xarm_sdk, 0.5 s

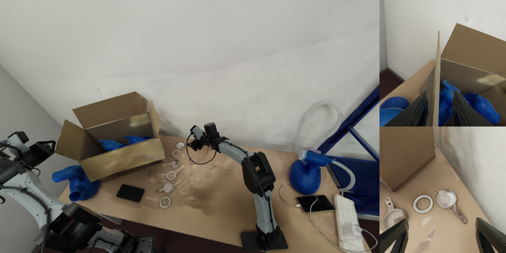R 508 -2 152, 47 71 -53, 83 -56 -1, 78. L 322 613 404, 92 17 -36, 31 -86 40, 29. Camera -69 9 880, 69 0 -72, -4 -100 -3
right.set_servo_cartesian([507.9, -1.5, 151.7, -178.7, -58.2, 54.6])
right.set_gripper_position(674)
left.set_servo_cartesian([321.6, 612.7, 404.2, 132.0, -57.5, 63.2])
left.set_gripper_position(255)

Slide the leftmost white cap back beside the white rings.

finish()
